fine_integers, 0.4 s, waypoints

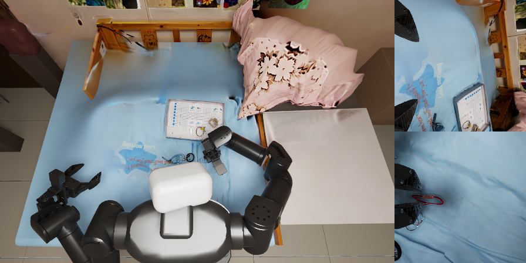R 372 -145 87, 8 -13 -99, -43 89 -15, 18. L 272 436 279, 76 -34 -56, -39 -92 2, 92. Camera -1 -46 1320, 40 -1 -91, 0 -100 1
37235,-14534,8718,-6917,30089,-2243,1752,27220,43597,27930,25526,-5095,13588,9240

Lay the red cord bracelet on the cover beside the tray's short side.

36977,-14664,8222,-6966,30164,-2269,1700,27220,43597,27930,25526,-5095,13588,9240
